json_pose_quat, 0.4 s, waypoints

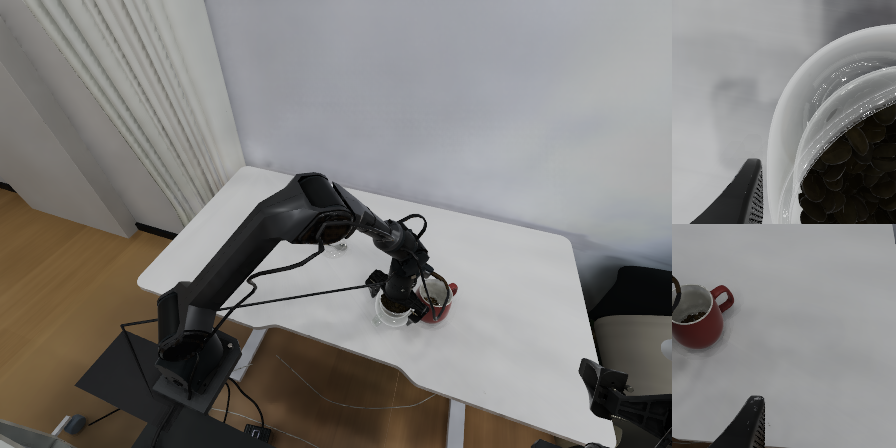R 98 -301 351, 75 5 -66, 7 -100 0, 100. L 278 -5 54, -1 1 -100, -44 -90 0, 100. Camera -136 10 756, 66 22 -72, 31 -95 0
{"right": {"position": [0.098, -0.301, 0.351], "rotation": [0.016, -0.911, -0.033, -0.410], "gripper": 0.100}, "left": {"position": [0.278, -0.005, 0.054], "rotation": [0.002, -0.975, 0.224, 0.005], "gripper": 0.100}}

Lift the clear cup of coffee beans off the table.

{"left": {"position": [0.286, -0.006, 0.052], "rotation": [0.008, -0.973, 0.229, 0.013]}}
